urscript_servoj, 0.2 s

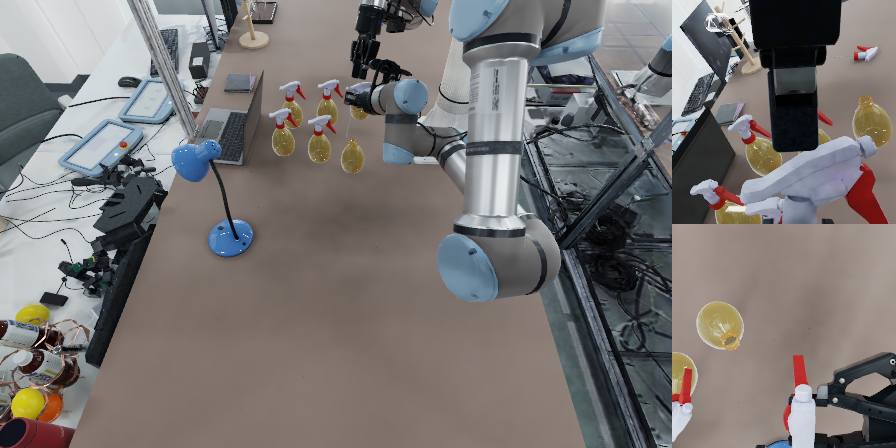R joints 23 -36 113 -88 101 -118, 340 126 365, 18 55 -81, -39 80 45, 49. L joints -25 -89 -128 -149 -89 9, 352 173 304, 42 -70 -58, -89 -20 -40, 35. Camera 368 1117 1009, 3 -58 -82, -100 -3 -1
servoj([0.3989, -0.6356, 1.9750, -1.5361, 1.7651, -2.0649]) # right
rq_move(112) # right
servoj([-0.4368, -1.5578, -2.2277, -2.5999, -1.5482, 0.1511]) # left
rq_move(153) # left

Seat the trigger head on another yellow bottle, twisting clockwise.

servoj([0.3975, -0.6329, 1.9744, -1.5395, 1.7630, -2.0658]) # right
rq_move(114) # right
servoj([-0.4319, -1.5682, -2.2468, -2.5739, -1.5433, 0.1496]) # left
rq_move(208) # left
